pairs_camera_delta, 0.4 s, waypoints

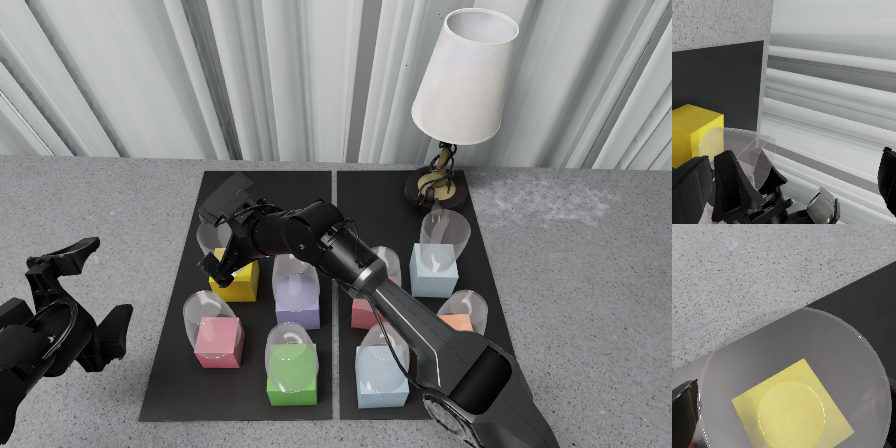R -179 33 702, -66 14 73, 49 -67 56, 99. L -290 71 538, 7 -51 86, -15 -86 -49, 99. Camera 699, 0 -63 -77

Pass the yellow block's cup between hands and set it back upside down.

R: position x=+0 y=-7 z=-7 rotation rx=+1.0 ry=-0.1 rz=+0.6 grip=+1 | L: position x=+0 y=+0 z=-1 rotation rx=-0.4 ry=+0.0 rz=+0.0 grip=+1
